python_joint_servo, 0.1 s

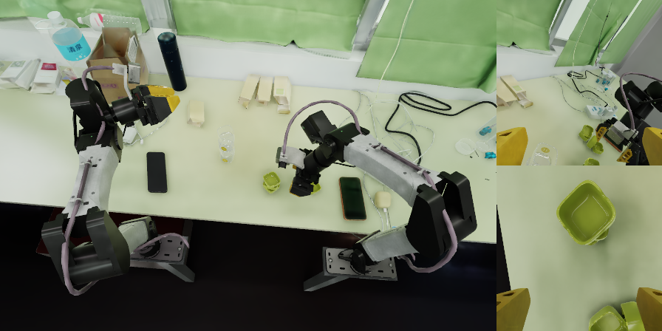R joints 33 85 61 -54 -19 -46, 213 -103 105, -3 39 -92, 99 -14 -9, 75. L joints 18 63 45 18 78 -32, 297 233 334, 49 -87 0, -74 -42 52, 79. Camera -161 25 852, 48 1 -88, 7 -100 2
right.servo_j([0.575, 1.479, 1.058, -0.947, -0.340, -0.801])
right.gripper.move(0.075)
left.servo_j([0.307, 1.094, 0.794, 0.317, 1.365, -0.564])
left.gripper.move(0.079)

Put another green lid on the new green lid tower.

right.servo_j([0.552, 1.390, 0.994, -0.929, -0.220, -0.574])
right.gripper.move(0.072)
left.gripper.move(0.078)
